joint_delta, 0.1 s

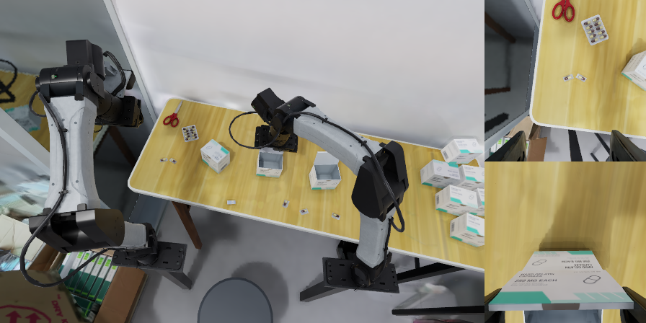R joints 43 114 101 -62 10 42, 341 -32 130, 29 3 -96, 1 -100 -3, 79. L joints 14 77 97 -84 6 12, 272 355 301, 44 -1 -90, 0 -100 2, 56. Camera -156 41 862, 51 2 -86, 9 -100 2

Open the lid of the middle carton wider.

R479559587387435474494 L500500500500500500501
